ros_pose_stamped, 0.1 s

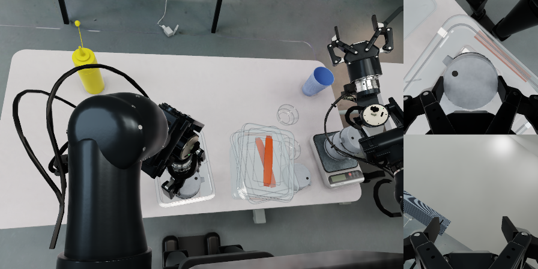R 644 -342 361, 96 13 24, -3 -82 57, 87. L 273 102 98, -17 -19 -97, -73 68 -1, 82. Camera 138 200 851, 34 -18 -92, -7 -98 17
right_pose: {position: {x: 0.6435, y: -0.3416, z: 0.3614}, orientation: {x: 0.574, y: 0.228, z: 0.763, w: 0.192}}
right_gripper: {position: 0.0874}
left_pose: {position: {x: 0.2733, y: 0.1022, z: 0.0976}, orientation: {x: 0.396, y: -0.909, z: 0.055, w: 0.118}}
left_gripper: {position: 0.0819}

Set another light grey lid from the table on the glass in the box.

left_pose: {position: {x: 0.2732, y: 0.1033, z: 0.0785}, orientation: {x: 0.394, y: -0.910, z: 0.054, w: 0.118}}
left_gripper: {position: 0.0715}
